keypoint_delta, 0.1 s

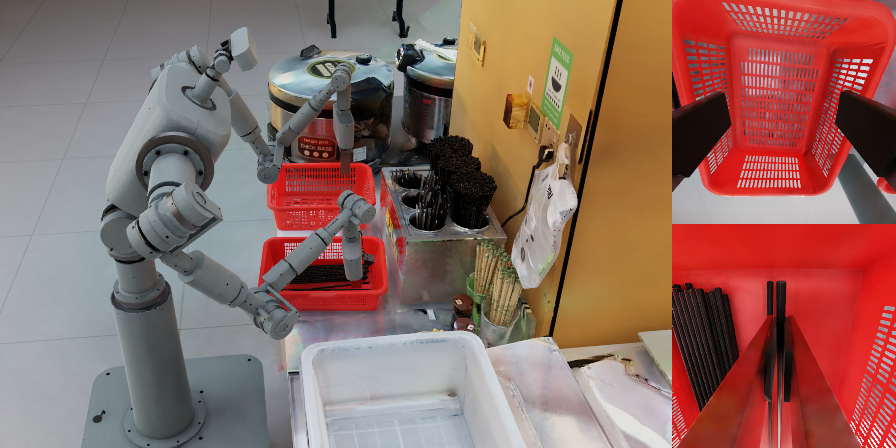R 57 1271 1564, 10 99 13, 1 14 -99, 5. L 22 1123 1985, 0 100 -1, 14 -1 -99, 88. Camera 1320, 0 56 83, 100 0 0

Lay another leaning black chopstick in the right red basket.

R501504502502501494502500503 L500500500499500504501500496
